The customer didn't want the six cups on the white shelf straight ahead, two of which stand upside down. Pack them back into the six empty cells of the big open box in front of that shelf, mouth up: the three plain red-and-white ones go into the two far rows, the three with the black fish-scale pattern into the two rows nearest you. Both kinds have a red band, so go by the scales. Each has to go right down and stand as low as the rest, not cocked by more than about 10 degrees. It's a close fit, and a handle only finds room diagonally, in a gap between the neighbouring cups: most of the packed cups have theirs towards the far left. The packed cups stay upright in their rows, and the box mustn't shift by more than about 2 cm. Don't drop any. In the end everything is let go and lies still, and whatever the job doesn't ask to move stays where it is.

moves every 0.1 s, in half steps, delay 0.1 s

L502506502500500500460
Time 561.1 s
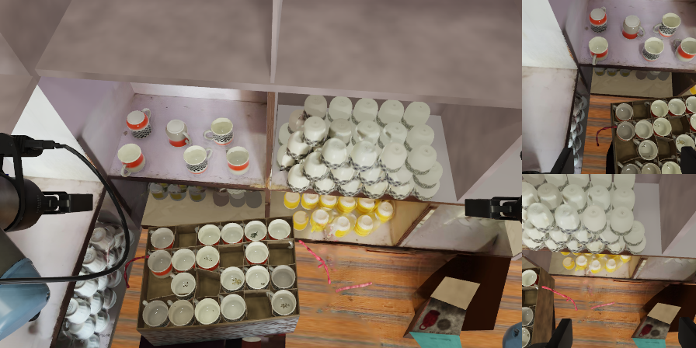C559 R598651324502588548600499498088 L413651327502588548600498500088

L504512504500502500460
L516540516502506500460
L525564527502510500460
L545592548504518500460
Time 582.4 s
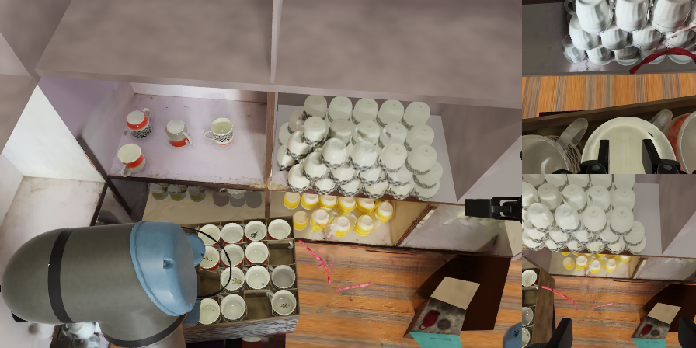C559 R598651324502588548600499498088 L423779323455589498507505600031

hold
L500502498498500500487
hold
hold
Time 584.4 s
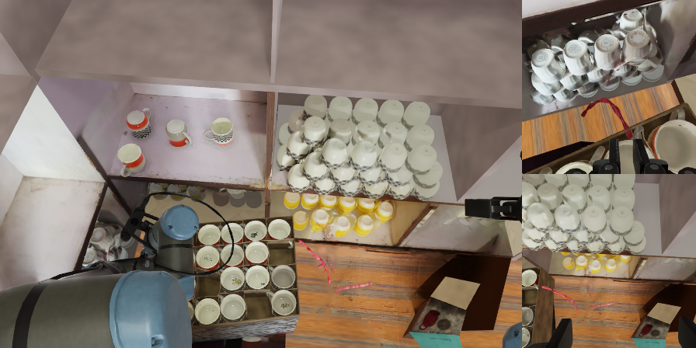C559 R598651324502588548600499498088 L417753347452586517540504592015

L469438627509548509500
L469442625509548507500
L471446629509548505500
L471448629509550505500
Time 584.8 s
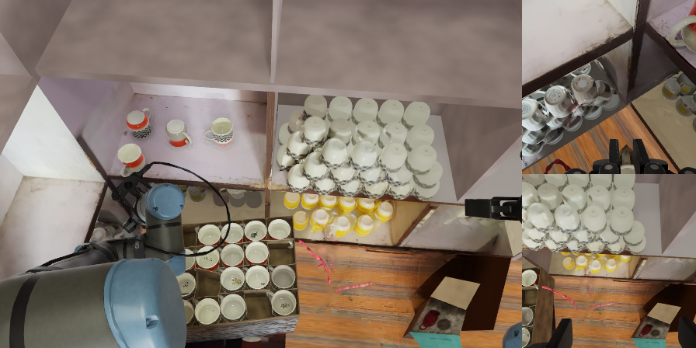C559 R598651324502588548600499498088 L412742370456582536565501576015

L475456630509548505500
L475462626509544505500
L481474611506534503500
L485482597506526503500
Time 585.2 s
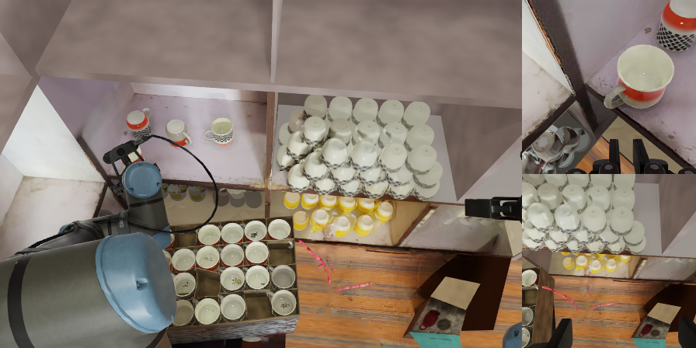C559 R598651324502588548600499498088 L408735393466579552584500555015

L493494560502514500500
L496498534502506500500
L499500510
L499502506
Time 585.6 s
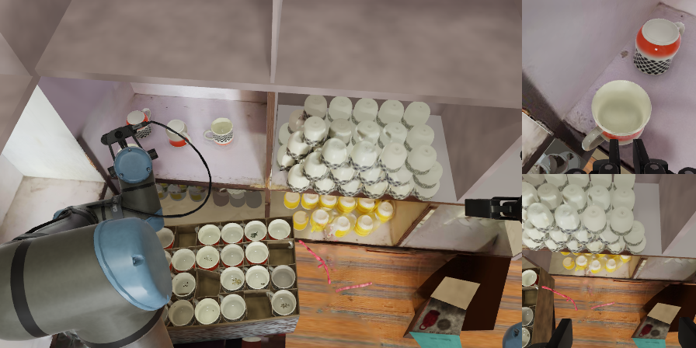C559 R598651324502588548600499498088 L407734401469578555587499549015

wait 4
L498502504498500500500
L495504507496500498500
L485510524489500495500
L475516539483500490500
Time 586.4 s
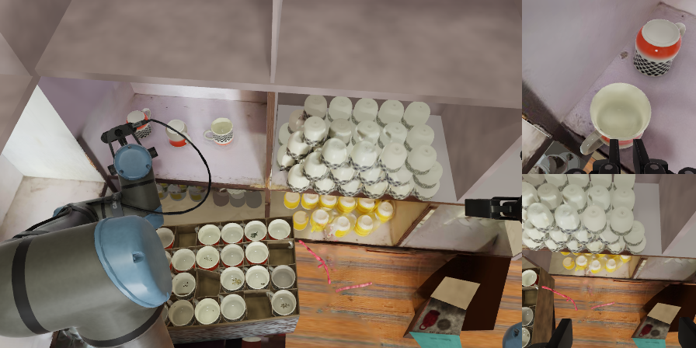C559 R598651324502588548600499498088 L406734402470579553587499549015

L468522551479500490500
L468526547479500488500
L478532536483500492500
L485536524489500493500
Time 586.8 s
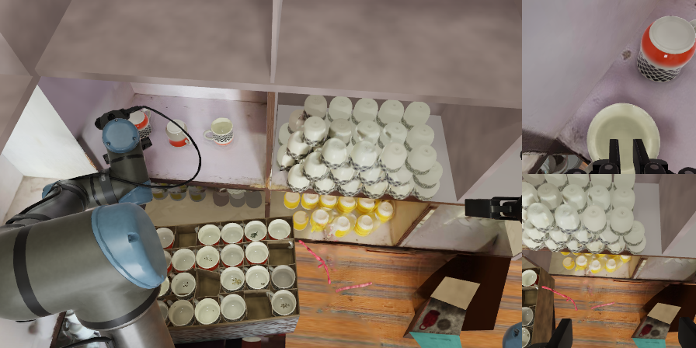C559 R598651324502588548600499498088 L401738411476587543587500550015

L492540513494500497500
L493538509496500498500
L495526505
L496514504
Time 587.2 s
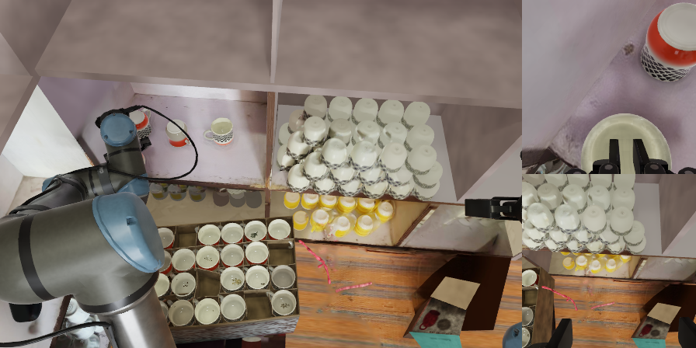C559 R598651324502588548600499498088 L400745413477589540587500550015

L498504502498500500540
L498502500498500500540
L498500500498500500540
L500502500500500500531
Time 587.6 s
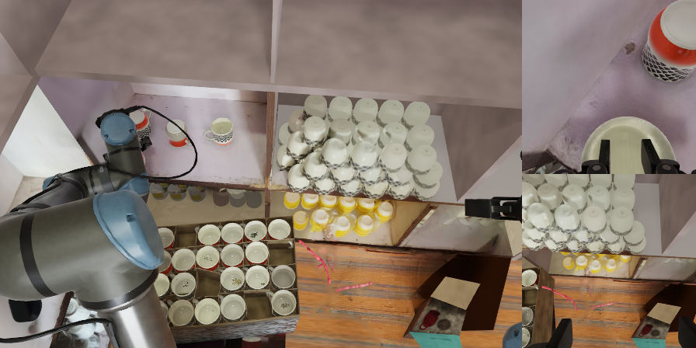C559 R598651324502588548600499498088 L399745414477589539587500550031

L500502500500500500530
L500502500500500500530
L500502498500500500530
L500502498500500500530
L500502498500500500530
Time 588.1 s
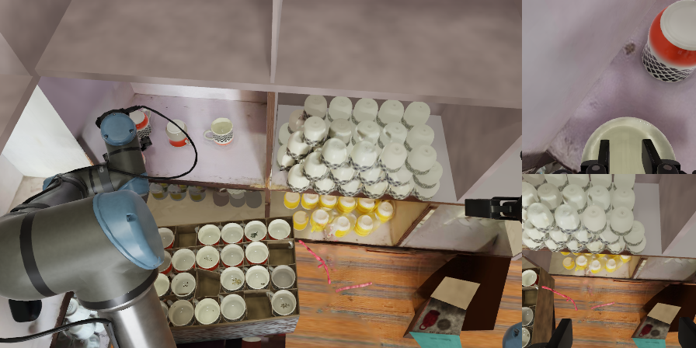C559 R598651324502588548600499498088 L399745414477589540587500550031

L500502498500500500530
L500502498500500500530
L500502498500500500530
L500502498498500498530
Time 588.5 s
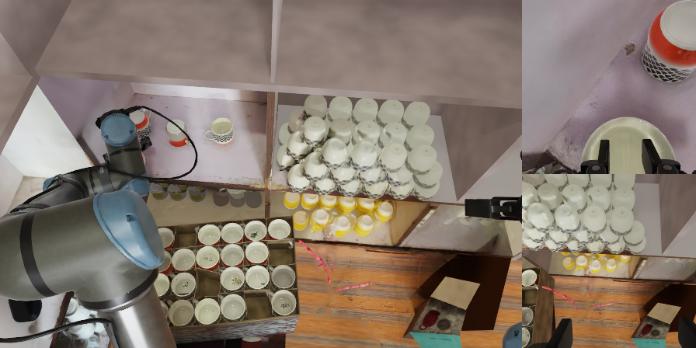C559 R598651324502588548600499498088 L399745414477589540587500550031

L500502498498500498530
L500502498498500500530
L500500498500500500530
L500500498500500500530
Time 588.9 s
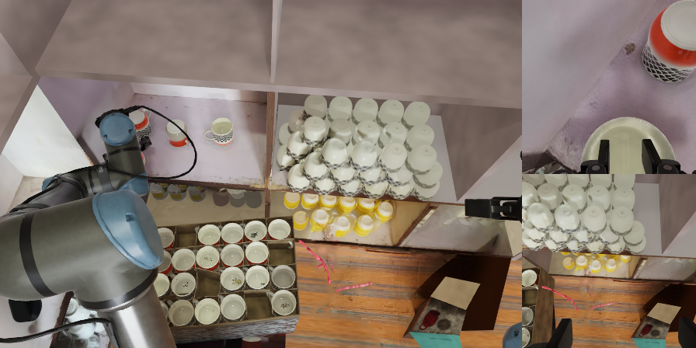C559 R598651324502588548600499498088 L399746414478589539587500550031

L500502498500500500530
L500502498500500500530
L500500498500500500530
L500502498500500500530
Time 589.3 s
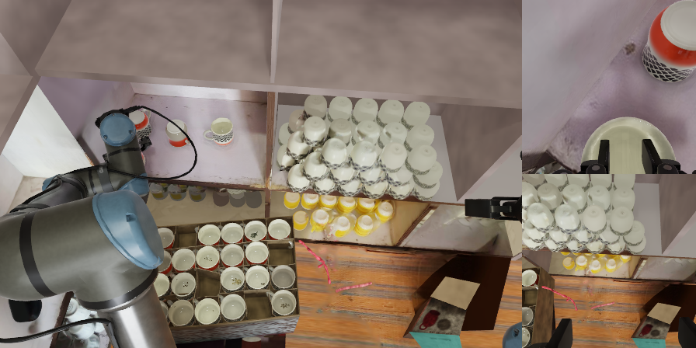C559 R598651324502588548600499498088 L399746414478589540587500550031

L500502498498500500530
L500502498498500500530
L500498498498500500530
L500494498500500500530
L505484489500504500530
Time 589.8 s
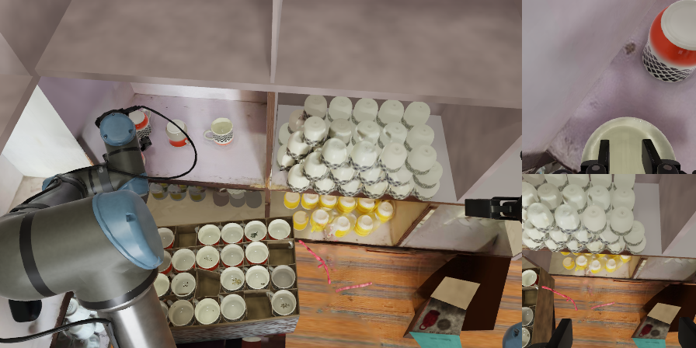C559 R598651324502588548600499498088 L399746413478589539587500550031

L510474481500506500530
L525470457500528500530
L539474438500544498530
L565486411500578498530
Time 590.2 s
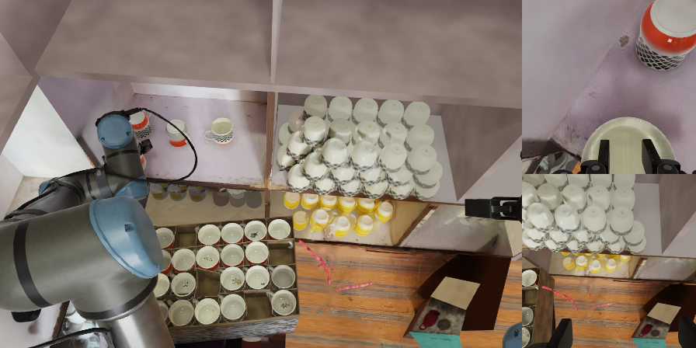C559 R598651324502588548600499498088 L403742406484590541593500536031

L580492401500594496530
L595506390498610498530
L601512391498612496530
L607528394496616498530
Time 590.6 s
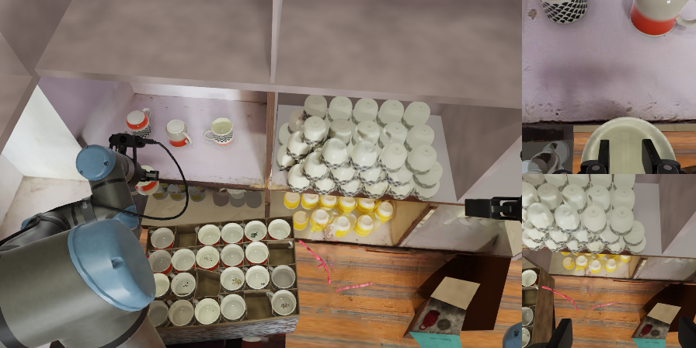C559 R598651324502588548600499498088 L420744387514590540596497474031

L607536398496614498530
L597552407496610500530
L589562414498604500530
L564564435498582500530
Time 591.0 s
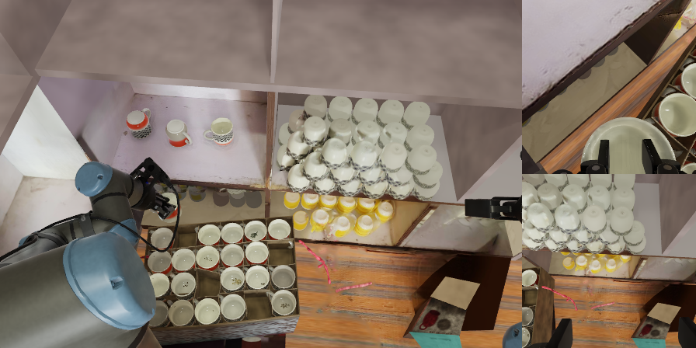C559 R598651324502588548600499498088 L438752370537591519556495418031

L544562449498560500530
L521542472498530502529
L510526487500516502529
L502508498500504500529
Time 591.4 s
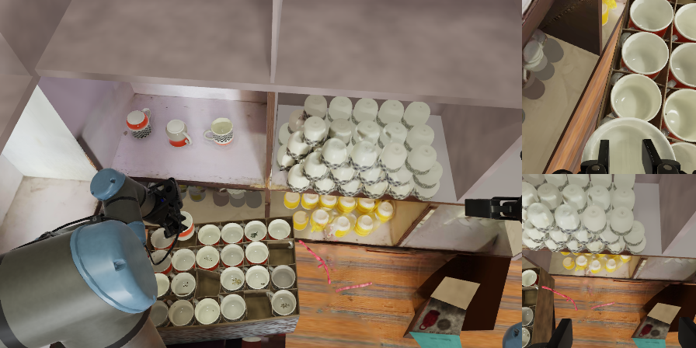C559 R598651324502588548600499498088 L443761363540591508533494406031

L500502500502502500530
L500498502500500500529
L500498502500500500529
L500496502500500500529
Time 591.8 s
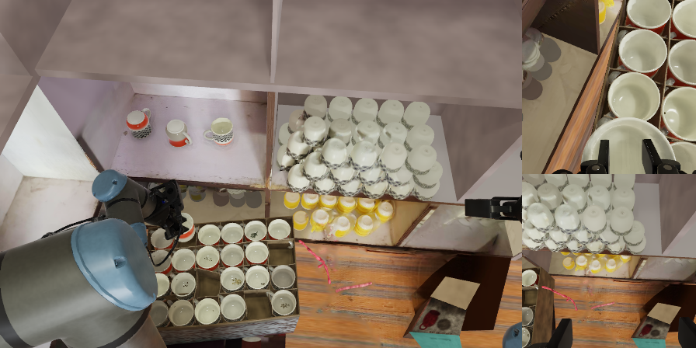C559 R598651324502588548600499498088 L443762362540591507532494405031

L500498502502500500529
L500498502502500500529
L500498502500500500529
L500498500500500500529
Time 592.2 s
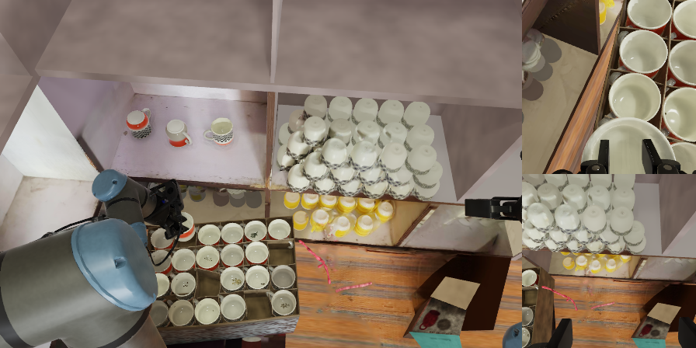C559 R598651324502588548600499498088 L444762363540591508531494405031

L500498500500500500529
L500500500500500500529
L500500500500500500529
L500500500500500500529
L500504500500500500529
L500506500500500500529
L500514498500500500529
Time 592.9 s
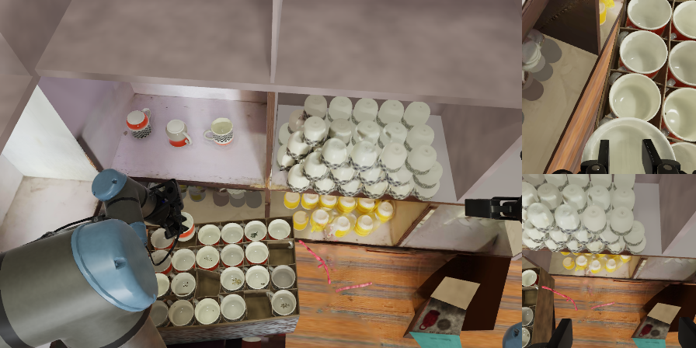C559 R598651324502588548600499498088 L443762363540591508531494405031

L500522496500500500529
L500532496500500500529
L500538496500500500529
L500542496500500500529
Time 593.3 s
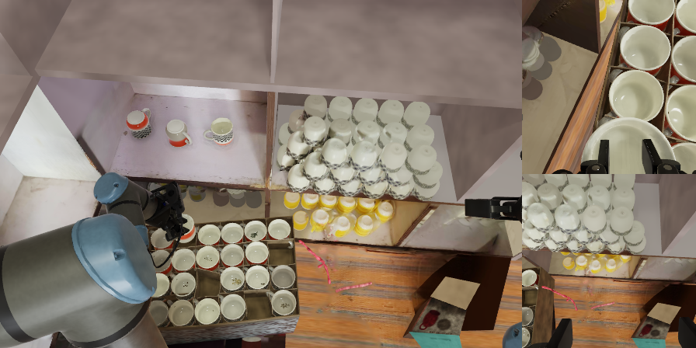C559 R598651324502588548600499498088 L443766362540591508532495405031

L500542496500500500529
L498546496500500500529
L498550496500500500529
L498552496498500500529
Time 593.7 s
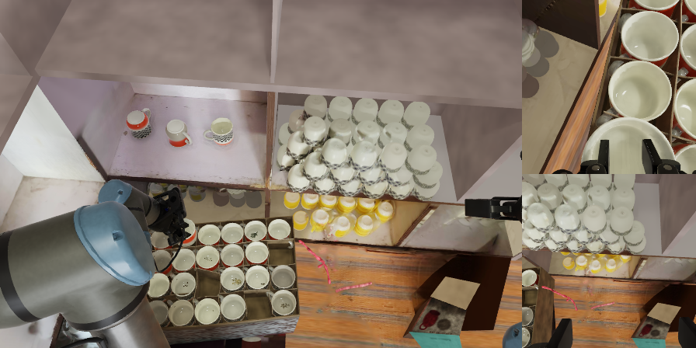C559 R598651324502588548600499498088 L443774362540591509532495405031

L500550496498500500529
L500540496500500500529
L500530498500500500529
L500518498500500500529
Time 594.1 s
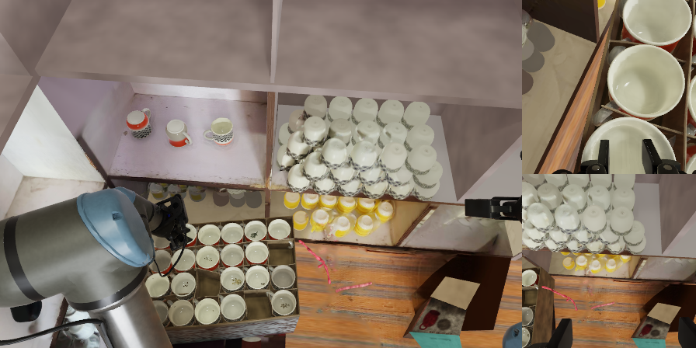C559 R598651324502588548600499498088 L443781361540591509532495405031

L500512500500500500529
L500506500500500500484
L500504498498500500484
L500502498498500500484
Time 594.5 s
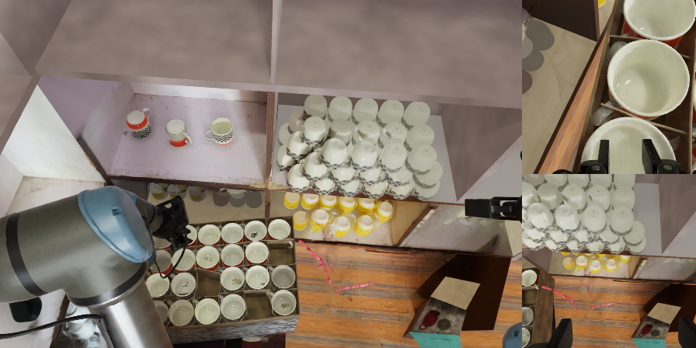C559 R598651324502588548600499498088 L443782362540591508532495405031

hold
L500502498500500500487
hold
hold
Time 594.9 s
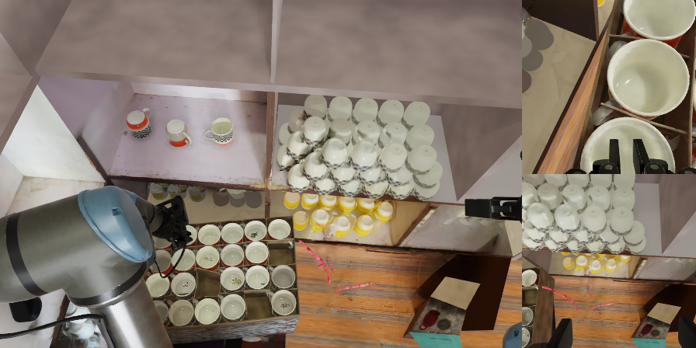C559 R598651324502588548600499498088 L443783361540591508532495405015

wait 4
L500494500
L500490500
L502468504
L501450506
L508424515502490498500
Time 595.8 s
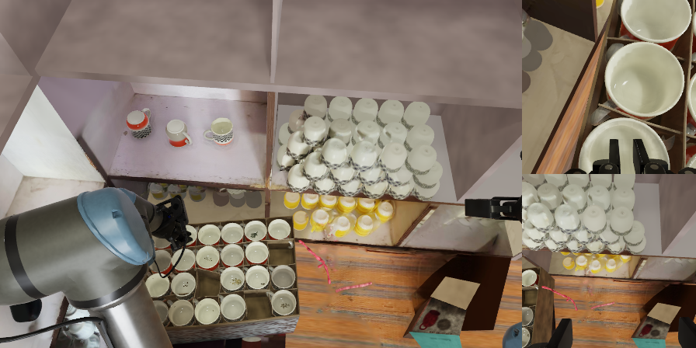C559 R598651324502588548600499498088 L443778361540591508532494405015

L514416522502482496500
L529400542507462495500
L542394557507450493500
L553388581511436491500
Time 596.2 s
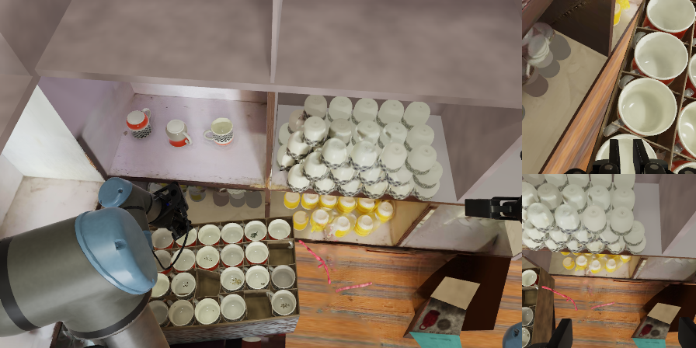C559 R598651324502588548600499498088 L448762368540590518550496413015

L558392591511432489500
L558402607515430492500
L557410613515430492500
L552424623515430494500
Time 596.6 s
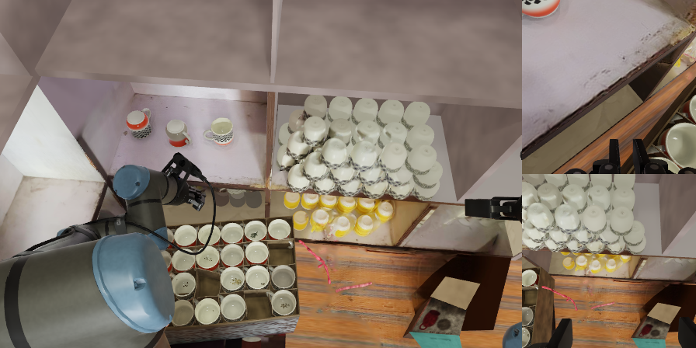C559 R598651324502588548600499498088 L458744386532585541581498442015

L550434627515430496500
L543452636514432498500
L536464637514434500500
L526482622512448499500
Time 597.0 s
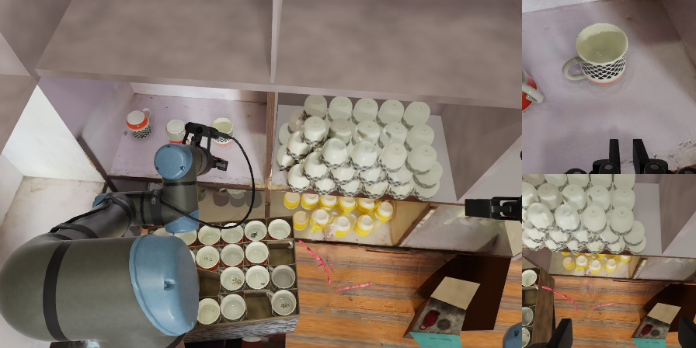C559 R598651324502588548600499498088 L465735410512580558598499482015

L520490605510462501500
L510498566506480501500
L508498537502490500500
L503500510
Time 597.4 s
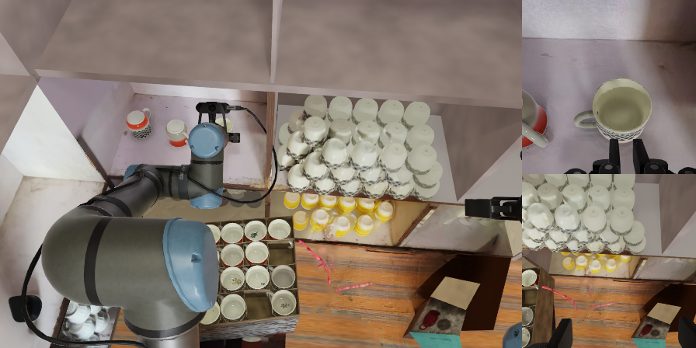C559 R598651324502588548600499498088 L468734424500578563600500499015

L504500504
hold
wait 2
L501500506498500500500
L501502510496500500500
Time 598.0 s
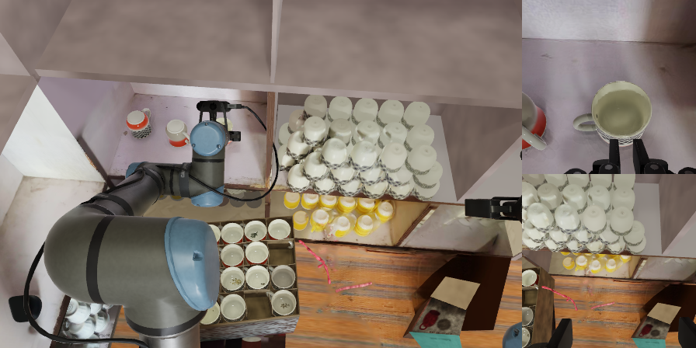C559 R598651324502588548600499498088 L468734424500578563600500500015

L500508530488500499500
L501514546482502500500
L499520560476500499500
L497526556476500501500
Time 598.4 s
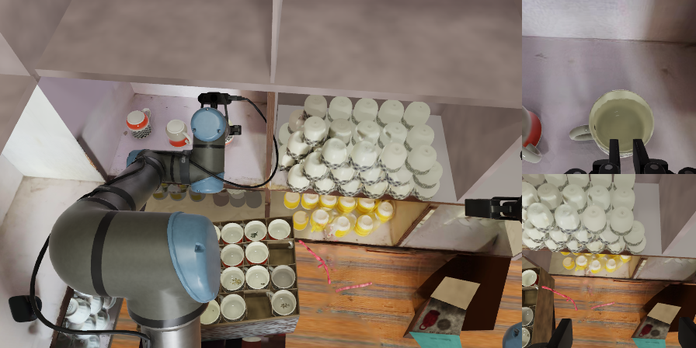C559 R598651324502588548600499498088 L468736432501584555600500499015

L497532542482500500500
L499536530488500501500
L500538516494500499500
L500536514
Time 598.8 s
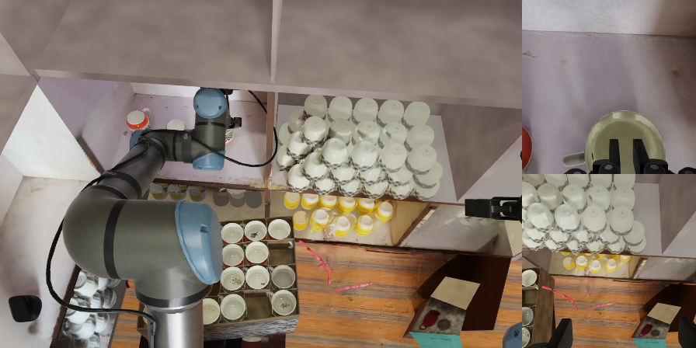C559 R598651324502588548600499498088 L468742438500589546600500500015

L499524506498500500500
L499512506
L500502502498500500540
L500502502498500500540
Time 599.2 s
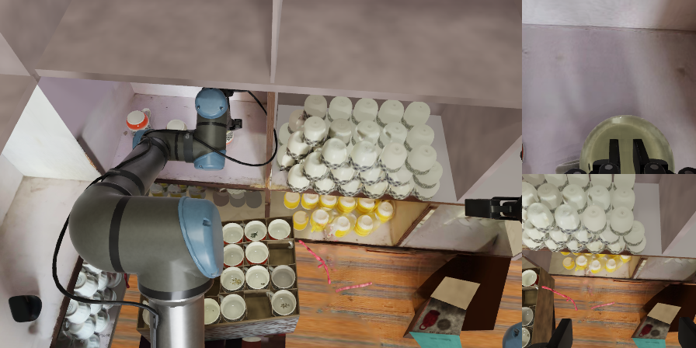C559 R598651324502588548600499498088 L468745439501589546600500499017

L500500502500500500540
L500500502500500500531
L500502500500500500530
L500502500500500500530
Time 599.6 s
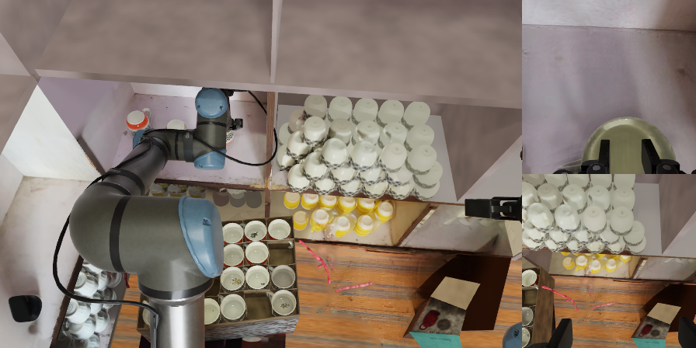C559 R598651324502588548600499498088 L468745439501589545600500499030

L500502500500500500530
L500502500500500500530
L500502500500500500530
L500502498500500500530
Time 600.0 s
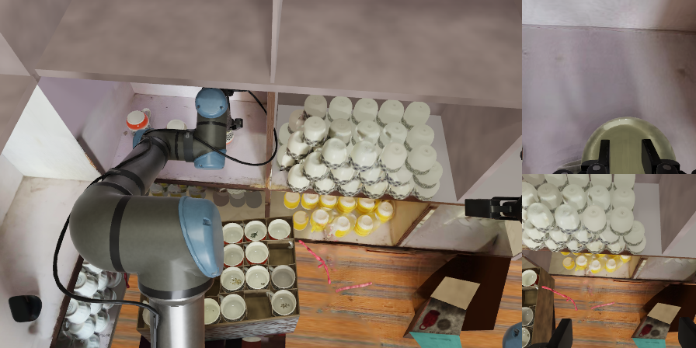C559 R598651324502588548600499498088 L468745439501589546600500499030

L498498498500500500530
L498496498500500500530
L499486490498502500530
L498476482500502500530
L497474457500506500530
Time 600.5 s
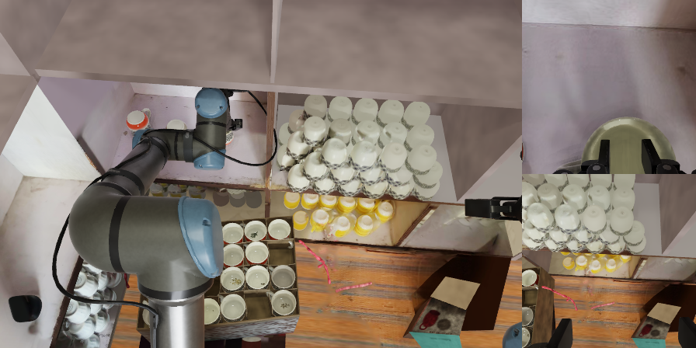C559 R598651324502588548600499498088 L468745437501590545600500499030

L495476439502508500530
L493482407500518500530
L493484390500524498530
L491488372498530498530
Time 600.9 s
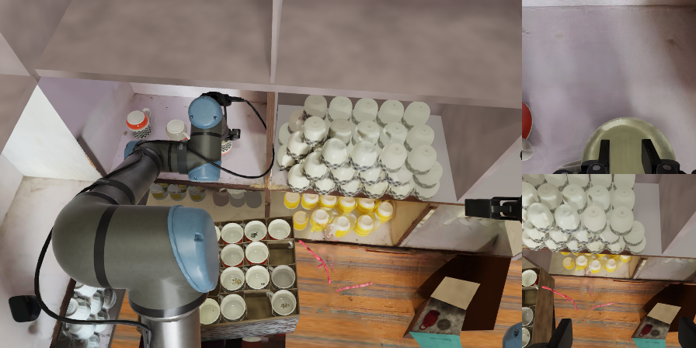C559 R598651324502588548600499498088 L467743422505590544599499489030

L491490368500530498530
L492492364500532500530
L492494364500532500530
L493496366498532500530
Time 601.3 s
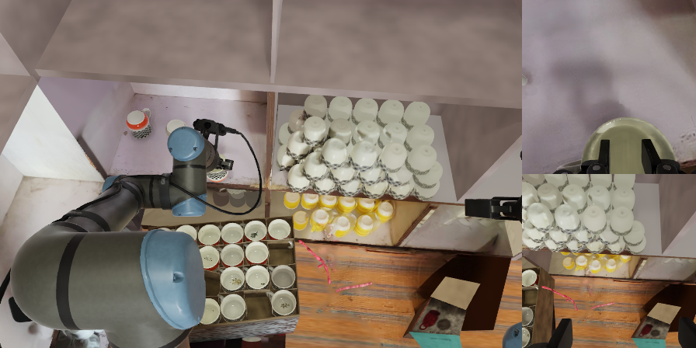C559 R598651324502588548600499498088 L466742397514590540595498470030

L492500364498532500530
L494504364500532500530
L494506364500532500530
L494510364500532500530
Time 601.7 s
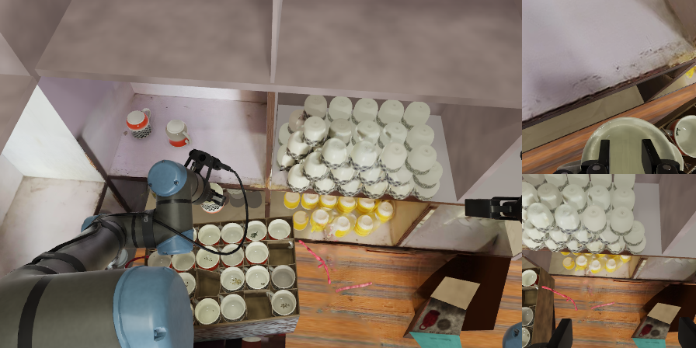C559 R598651324502588548600499498088 L464744372522591535587497451030

L494514364498532500530
L494522364498532500530
L495528369500532500530
L494538378500530500530
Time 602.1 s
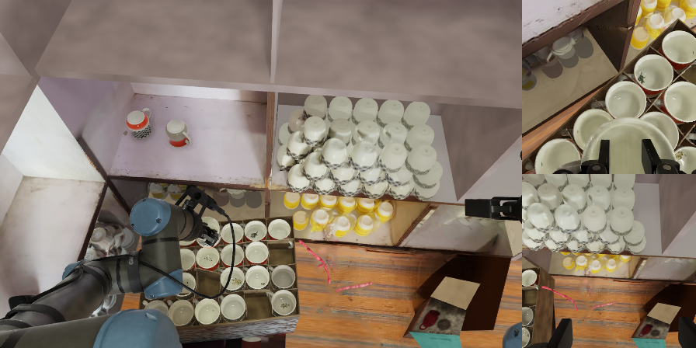C559 R598651324502588548600499498088 L463749347529592528576496435030

L495544389500528500530
L496546417500520502530
L497546437500514502530
L498532468502506500530
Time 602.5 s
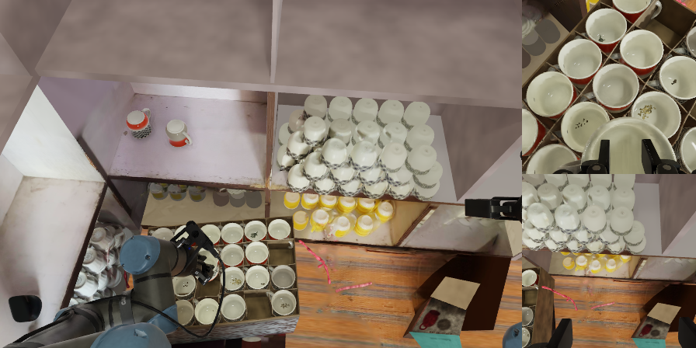C559 R598651324502588548600499498088 L463757330532592523566496425030

L498520482500504500530
L500504498502502500530
L500500500500500500530
L500498502502500500530
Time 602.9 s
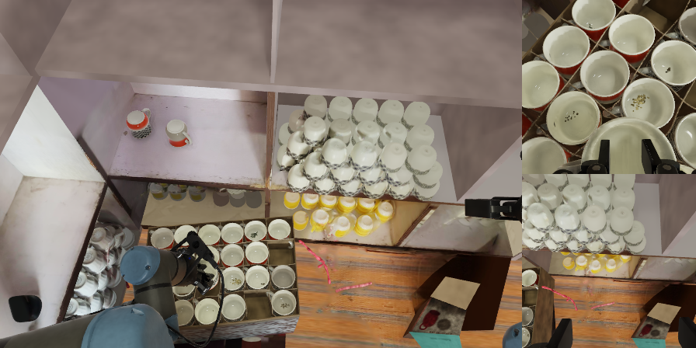C559 R598651324502588548600499498088 L463760327533592522565496424030

L500498502500500500530
L500498502502500500530
L500498502500500500530
L500498502502500500530
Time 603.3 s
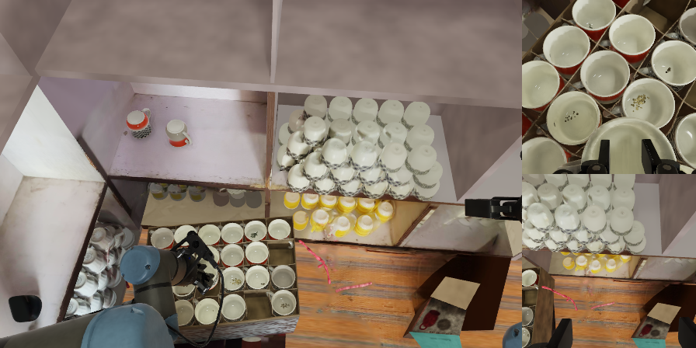C559 R598651324502588548600499498088 L463760327533592523565496424030

L500498502500500500530
L500500500500500500530
L500500500500500500530
L500500500500500500530
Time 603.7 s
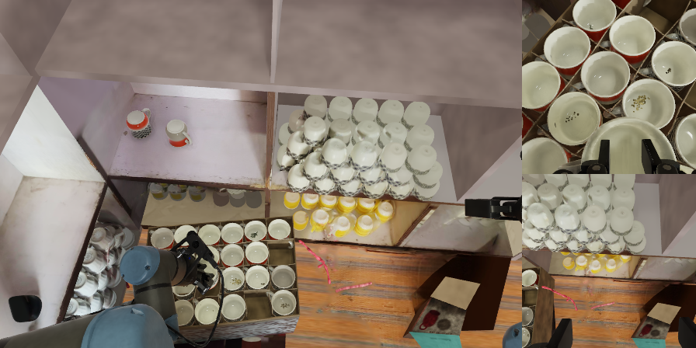C559 R598651324502588548600499498088 L463760328533592523565496424030

L500500500500500500530
L500500500500500500530
L500500500500500500530
L500502500500500500530
L500504500500500500530
L500514498500500500530
L502522498500500500530
L502532496500500500530
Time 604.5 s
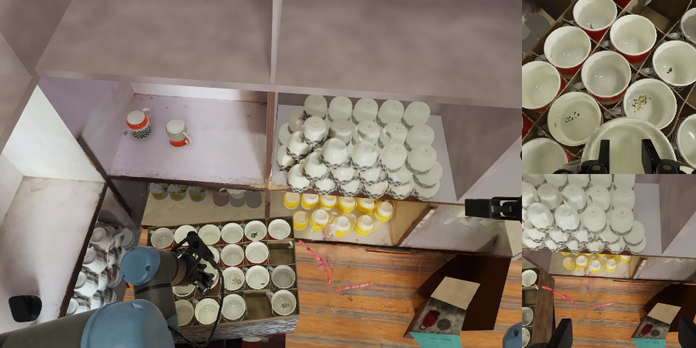C559 R598651324502588548600499498088 L463762328533592523565496424030

L502536498500500500530
L500540496500500500530
L498540496500500500530
L498544496500500500530
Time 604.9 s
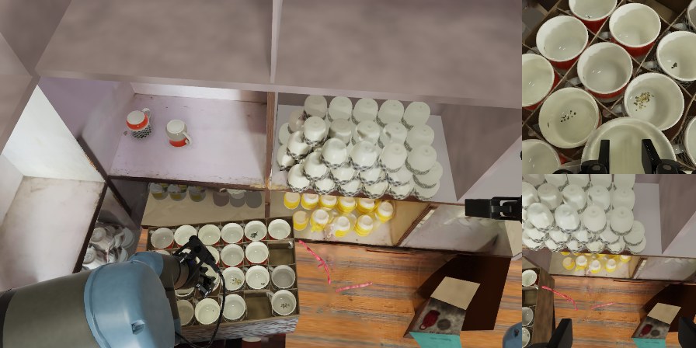C559 R598651324502588548600499498088 L463768327533592523565496424030

L498548496500500500530
L500550496500500500530
L500548496500500500530
L500538498500500500530
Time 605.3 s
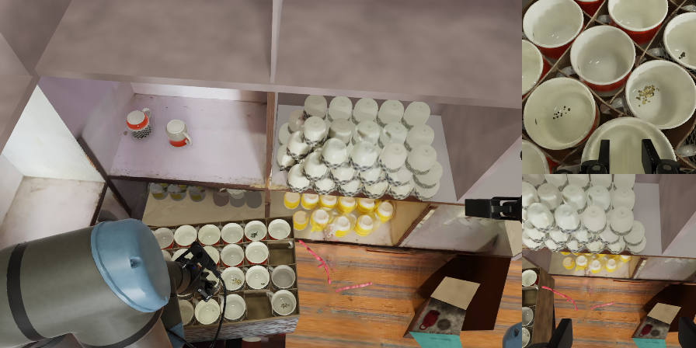C559 R598651324502588548600499498088 L463777327532592523565496424030

L498530498500500500530
L498516500500500500530
L498510500500500500530
L500504500500500500485
